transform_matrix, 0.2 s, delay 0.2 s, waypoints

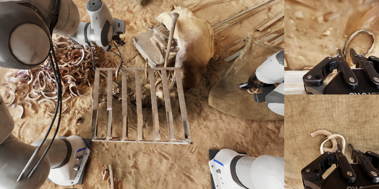R 393 -519 33, 11 -31 -95, -21 92 -32, 22. L 665 232 16, 27 -6 -96, 64 75 13, 24. Camera 89 5 702, 32 7 -95, 8 -100 -4
right matrix: -0.972 -0.207 0.109 0.393 -0.231 0.923 -0.307 -0.519 -0.037 -0.324 -0.945 0.033; gripper: 0.022
left matrix: -0.718 0.643 0.267 0.665 0.654 0.754 -0.059 0.232 -0.239 0.132 -0.962 0.016; gripper: 0.024

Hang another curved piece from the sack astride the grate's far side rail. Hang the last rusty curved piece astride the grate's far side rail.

right matrix: -0.973 -0.206 0.108 0.394 -0.229 0.924 -0.305 -0.518 -0.037 -0.321 -0.946 0.030; gripper: 0.000
left matrix: -0.716 0.644 0.268 0.666 0.655 0.753 -0.061 0.232 -0.241 0.132 -0.961 0.016; gripper: 0.000
